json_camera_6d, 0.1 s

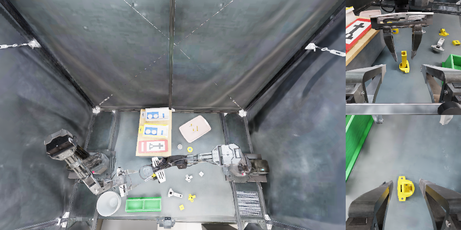R -142 383 998, -60 56 57, -38 -83 42, 38. L -212 377 936, 80 -1 60, 31 86 -40, 63. Camera 1135, 3 -44 -90
{"right": {"position": [-0.142, 0.383, 0.998], "rotation": [-0.703, -0.037, -0.710, -0.377, -0.828, 0.416], "gripper": 0.038}, "left": {"position": [-0.212, 0.377, 0.936], "rotation": [0.509, -0.509, -0.695, 0.311, 0.861, -0.403], "gripper": 0.063}}

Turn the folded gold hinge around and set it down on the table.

{"right": {"position": [-0.142, 0.382, 0.998], "rotation": [-0.703, -0.037, -0.710, -0.377, -0.827, 0.417], "gripper": 0.000}, "left": {"position": [-0.212, 0.377, 0.936], "rotation": [0.509, -0.508, -0.695, 0.311, 0.861, -0.401], "gripper": 0.063}}
